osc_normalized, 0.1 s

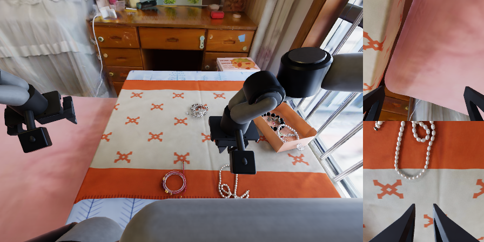R 305 -55 76, 1 0 -100, 2 100 0, 20. L 361 400 106, 23 10 -97, -43 90 -1, 89. Base. Camera 65 61 438, 69 -1 -73, -1 -100 0

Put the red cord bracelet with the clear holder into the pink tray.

[-0.045, 0.077, -0.006, -0.010, 0.005, 0.023, 0.52, 0.000, 0.000, 0.000, 0.000, 0.000, 0.000, -0.98, 0.000, 0.000, 0.000]
